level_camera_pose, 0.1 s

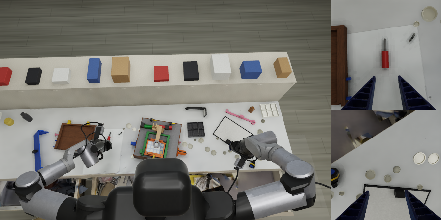R 394 1228 313, -9 100 1, -89 -9 45, 58. L -339 1281 386, 6 87 49, 99 0 -12, 39. Camera 1341, 1 91 42, 100 -1 0
R598807328491600501411491545058 L415820347506587549599500488039

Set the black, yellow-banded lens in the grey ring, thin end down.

R607807324493600500412494548058 L415820347506587549599500488040
